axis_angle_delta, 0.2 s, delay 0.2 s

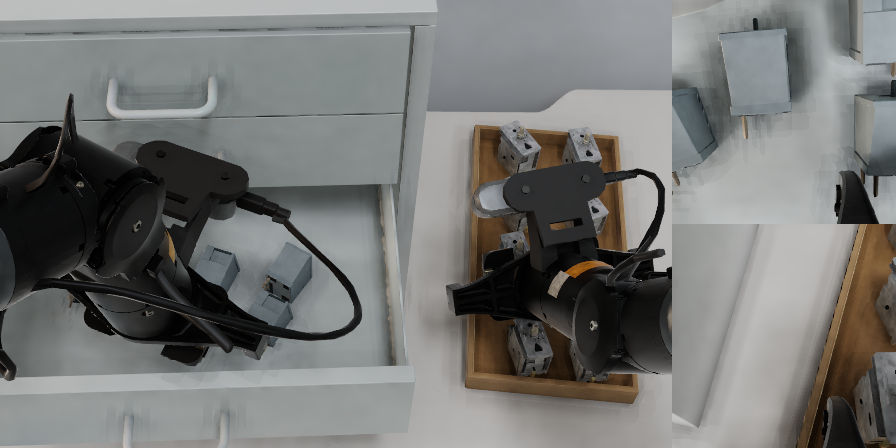R 491 -166 55, 71 15 -69, 22 -98 0, 41. L 376 99 136, 21 -8 -97, -40 -92 -1, 32. Camera -1 -3 765, 60 -1 -80, -1 -100 1

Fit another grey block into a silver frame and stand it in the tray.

right position: 0.5 -0.2 -0.7; rotation: 0.43 -0.50 -0.75 0.8; gripper: 4.2
left position: 0.3 -0.1 -0.8; rotation: 0.54 0.46 -0.71 0.8; gripper: 3.3
